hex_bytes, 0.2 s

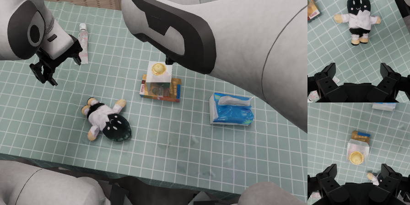R 39 564 403, -5 100 -1, 9 0 -100, 85. L -260 621 359, 4 100 -7, -64 -3 -77, 85. Camera 827, 0 92 39, 100 0 0

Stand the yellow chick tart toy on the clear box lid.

done
